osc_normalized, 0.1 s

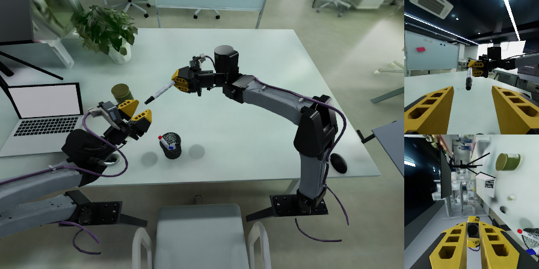R 383 68 307, 9 99 -12, 0 -12 -99, 15. L 268 172 301, 70 -66 28, -71 -69 14, 59. Camera -84 6 728, 50 -4 -86, -4 -100 3

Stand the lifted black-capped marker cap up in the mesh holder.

[0.000, 0.001, 0.002, 0.004, 0.008, -0.001, 1.00, 0.003, -0.002, -0.001, 0.003, -0.008, 0.002, -0.29]
